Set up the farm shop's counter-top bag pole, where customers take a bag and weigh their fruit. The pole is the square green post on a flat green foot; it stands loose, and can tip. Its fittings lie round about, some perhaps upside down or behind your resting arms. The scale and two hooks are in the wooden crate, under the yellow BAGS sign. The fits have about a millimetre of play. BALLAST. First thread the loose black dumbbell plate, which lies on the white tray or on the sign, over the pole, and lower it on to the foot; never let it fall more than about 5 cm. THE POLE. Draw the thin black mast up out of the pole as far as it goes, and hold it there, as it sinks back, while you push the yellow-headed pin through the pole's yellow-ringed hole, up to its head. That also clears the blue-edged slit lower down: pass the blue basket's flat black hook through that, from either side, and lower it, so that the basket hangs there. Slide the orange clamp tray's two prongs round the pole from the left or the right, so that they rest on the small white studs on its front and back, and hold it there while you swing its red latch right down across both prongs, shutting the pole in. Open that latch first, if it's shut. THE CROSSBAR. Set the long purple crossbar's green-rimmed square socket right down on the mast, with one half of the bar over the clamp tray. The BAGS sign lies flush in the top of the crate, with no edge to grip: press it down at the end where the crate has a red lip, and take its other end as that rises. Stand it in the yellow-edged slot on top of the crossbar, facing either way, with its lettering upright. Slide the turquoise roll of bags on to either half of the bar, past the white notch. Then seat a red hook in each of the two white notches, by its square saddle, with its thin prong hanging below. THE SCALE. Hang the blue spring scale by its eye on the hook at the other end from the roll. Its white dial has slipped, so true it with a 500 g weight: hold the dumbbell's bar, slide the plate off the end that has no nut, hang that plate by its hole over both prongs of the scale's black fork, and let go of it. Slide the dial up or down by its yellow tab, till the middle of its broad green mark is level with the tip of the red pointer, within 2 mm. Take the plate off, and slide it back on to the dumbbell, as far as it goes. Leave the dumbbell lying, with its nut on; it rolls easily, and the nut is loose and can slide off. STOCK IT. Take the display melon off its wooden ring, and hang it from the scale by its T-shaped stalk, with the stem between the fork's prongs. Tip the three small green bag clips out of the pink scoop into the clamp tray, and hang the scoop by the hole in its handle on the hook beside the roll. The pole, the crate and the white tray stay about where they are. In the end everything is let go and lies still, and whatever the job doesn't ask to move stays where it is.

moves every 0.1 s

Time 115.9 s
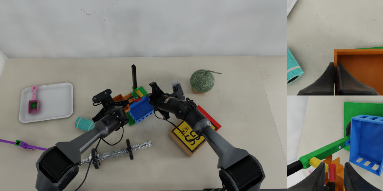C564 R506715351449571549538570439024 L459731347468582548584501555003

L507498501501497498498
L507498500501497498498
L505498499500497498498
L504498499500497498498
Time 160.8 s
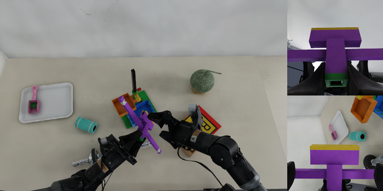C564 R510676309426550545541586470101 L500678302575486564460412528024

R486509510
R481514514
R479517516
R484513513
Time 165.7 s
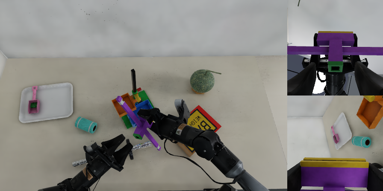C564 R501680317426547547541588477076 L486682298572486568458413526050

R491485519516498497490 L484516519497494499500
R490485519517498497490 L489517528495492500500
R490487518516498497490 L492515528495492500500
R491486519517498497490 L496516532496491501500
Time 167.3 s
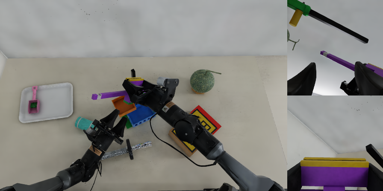C564 R491659341430514570559567545076 L480693325552491585456412517050

R494478521523506490490
R495478520523506489490
R496478519523507488490
R497479519522509489490
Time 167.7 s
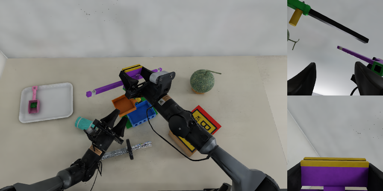C564 R490652347435503576568547557076 L480693325552490585456412517050

R498480519521510489490
R500482518520510489490
R500483517520511488490
R501484517519511488490
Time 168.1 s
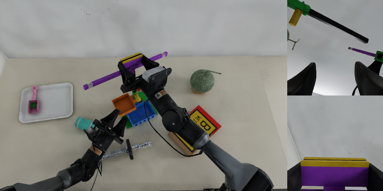C564 R489646354443492582578525557076 L480693325552490585456412517050

R501485516519512487490
R501493515517512488490
R501499514516512488490
R500506509511508492490
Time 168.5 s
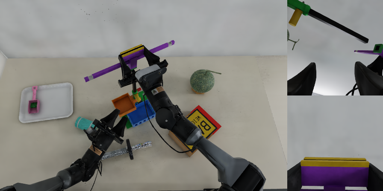C564 R490644359452483586587506550076 L480693325552490585456412517050

R498509504506504495490
R497511500503501498490
R496510499
R496511499
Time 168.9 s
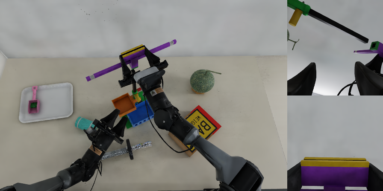C564 R491646360454481587588502547076 L480693325552490585456412517050

R496511499
R496512499
R496512500
R496509500
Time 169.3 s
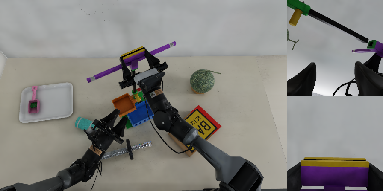C564 R491648360454481587588502547076 L480693325552490585456412517050

R496507499
R497505499
R497504499
R497504499
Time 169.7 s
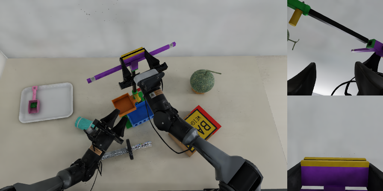C564 R491649360454482587588501547076 L480693325552490585456412517050

R497504499
R497503499
R498502500
R499501500
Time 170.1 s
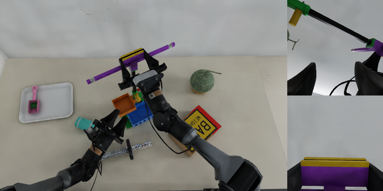C564 R490650360453481586588501548076 L480693325552490585456412517050

hold
hold
R500502499
R499504498
R499503498
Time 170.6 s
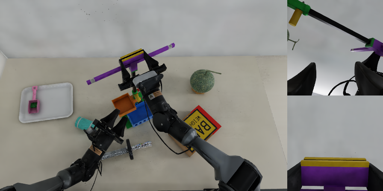C564 R490651359453481586588501548076 L480693325552490585456412517050

hold
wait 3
R500502500
R500504500
R500505500
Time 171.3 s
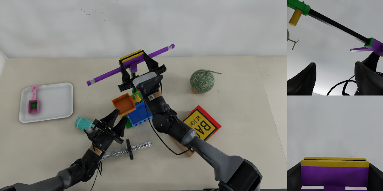C564 R490651359453481586588501548076 L480693325552490585456412517050

R500506500
R500506501
R500506501
R500507501
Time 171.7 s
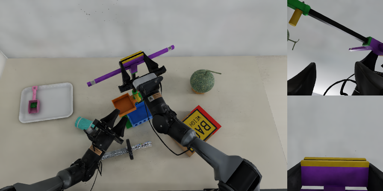C564 R490653359453481586588501548076 L480693325552490585456412517050

R500509501
R500509501
R500509501
R500509501
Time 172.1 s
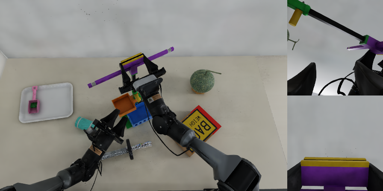C564 R490656359453481586588501548076 L480693325552490585456412517050

R500507500
R500508501
R500509501
R500508501
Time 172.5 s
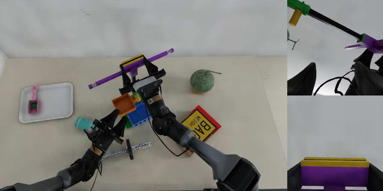C564 R490658359453481586588501548076 L480693325552490585456412517050

R500509501
R500509501
R500507501
R501504500
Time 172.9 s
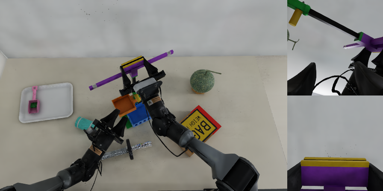C564 R490660359453481586588501548076 L480693325552490585456412517050

R500503501
R500503501
R500503501
R500503501
R500503501
R500503501
R500503500
R500503500
R500503500
R500503500
R500503500
R500502500
R500502500
R499502500
R499502500
R499502500
hold
R500502501
R500502501
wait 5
R499502500500500500514 L514506502499501504500
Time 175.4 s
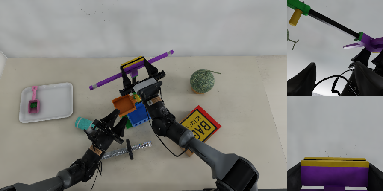C564 R490660359453480586588501548077 L480693325552491585456412517050

R499501500500500500514 L528511504499502508500
R499501500500500500512 L539515505499503511500
R500496500 L529514504498502509500
R505495491 L529517501498502510483
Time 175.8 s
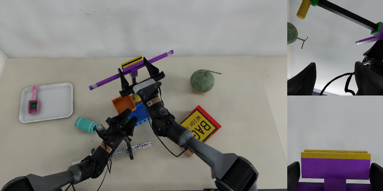C564 R490663359453483587588500548089 L491696327556496583465408519047

R509497483 L532520499498503511483
R512497477 L538522498498504512491
R511492482502500502500 L527517499498503509500
R514493483501501502500 L527518496498503509500
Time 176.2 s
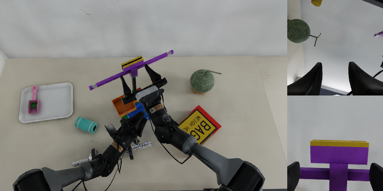C564 R492665353452484586587500549089 L501702327560503580475406522034

R516497483500501501500 L530521493498503510500
R519501481499501500500 L536524491498504511500
R515499486 L526519493499503509500
R516503495497501497500 L525519491499503509500
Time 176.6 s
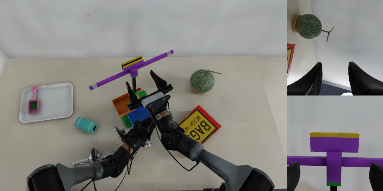C564 R497667348451487586587501549089 L511708325562509578486404523034

R518510502494501494500 L528521488499504510500
R521517506490501491500 L533525485499505511500
R518513506493502494500 L524520488499504508500
R518513506492501494500 L523521486499504508500
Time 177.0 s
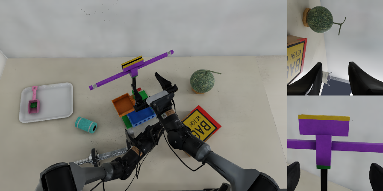C564 R501672350451499587587498549089 L520714321565516574496403524034

R519515506491501493500 L525522483499505509500
R522518506489501491500 L530526480499506511500
R516513504492500493500 L522520484499504509500
R517514503492500494460 L522521483499504508500
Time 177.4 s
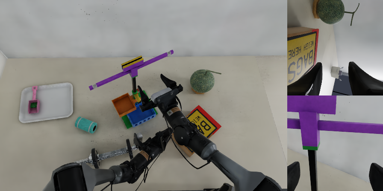C564 R507679351452514586587497549082 L529721317567522571506403524034

R519515504491500493460 L523523481500505509500
R522518505490500492460 L528527477500506510500
R516512503493500494460 L520521482500504508500
R517512502493500494460 L521521483499504508500
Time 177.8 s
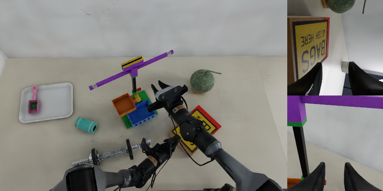C564 R512687353453528584586495550015 L536728311569527567516404523034

R521513502492499493475 L525524484499505508500
R525518503489499491495 L530528481500506509500
R518510502493500494500 L521521485499504507500
R519511502493499493500 L510511491499503504500
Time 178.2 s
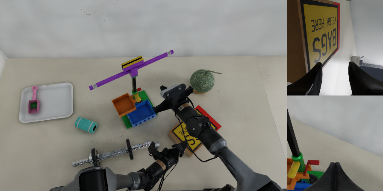C564 R519695353455543579585495552000 L544735307570532563524405522034

R523514502491499492500 L502504496
R525516503491499492500 L501502498
R527519501490498490500 L501502498
R528523501489498489500 L501502498
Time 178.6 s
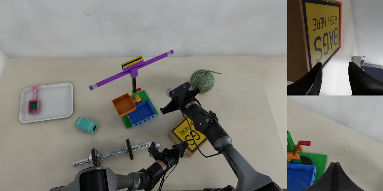C564 R527702353459556572584493553000 L544735307570533563524406522034

R527522501489499491500 L500502498
R529523500488498490500
R531524499488498490500
R530522498489498490500
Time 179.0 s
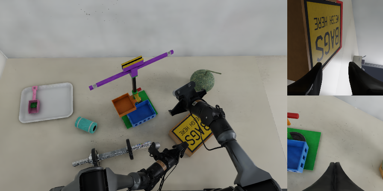C564 R537711352465571561583493556000 L544736307570534563525406523034

R531523496489498490500
R532523496488498490500
R532523495488497490500
R533523494488497491500
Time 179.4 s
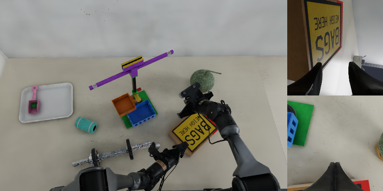C564 R547721349472583549581493558000 L544736307570534563525406523034

R534523492488497491500
R533523491488497491500
R533523490487497492500
R533523488487496492500
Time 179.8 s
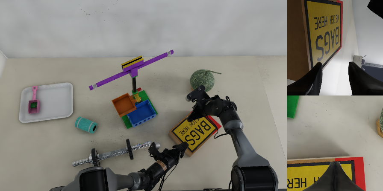C564 R558729345479592534579495561000 L544736307570534563525406523034

R532521488487496492500
R522513493492497494500
R518511494494498496500
R516511495495498496500
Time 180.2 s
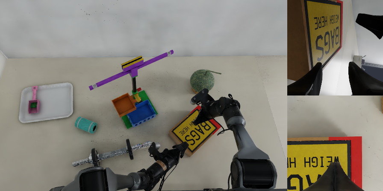C564 R565735342484596524577497564000 L544736307570534563525406523034

R515511495495498497500
R513511495495498497500
R512509495496498497500
R510507496496498498500
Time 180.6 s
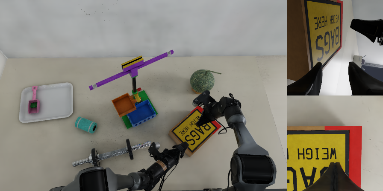C564 R569739340487597518576498565000 L544736307570534563525406523034

R509507496497498498500
R508506496497498499500
R508506497497498499500
R508506496497498498500
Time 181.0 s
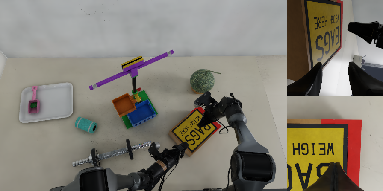C564 R571741339488598515575499566000 L544736307570534563525406523034

R506504497
R504502499
R503501499
R502500499
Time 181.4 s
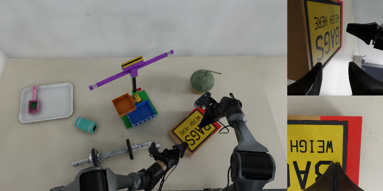C564 R572742339489598515575499566000 L544736307570534563525406523034

R502500499
R502501499
R502500499
hold
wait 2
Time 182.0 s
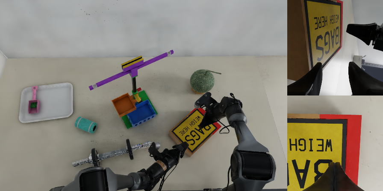C564 R572742339489598514574498567000 L544736307570534563525406523034

hold
R500506500
R499511501
R499515501
R499515503
